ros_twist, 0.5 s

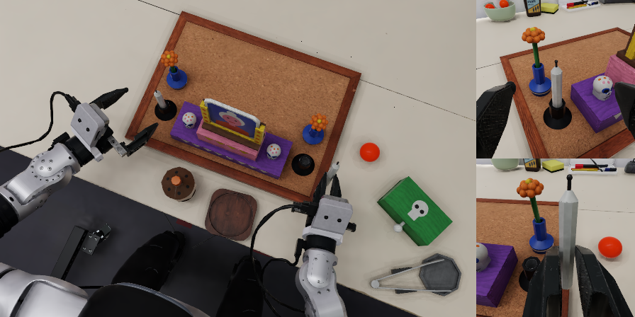R 329 -143 106, 96 16 -22, 16 -99 0, 12. L 316 212 121, 88 -42 -21, -43 -90 0, 80. Camera 147 -46 849, 21 8 -97, 37 -93 0

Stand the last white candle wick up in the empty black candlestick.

right_twist: {linear: {x: 0.009, y: 0.015, z: -0.002}, angular: {x: 0.00, y: 0.00, z: 0.00}}
right_gripper: {position: 0.008}
left_twist: {linear: {x: 0.002, y: 0.000, z: 0.002}, angular: {x: 0.00, y: -0.01, z: 0.01}}
left_gripper: {position: 0.082}
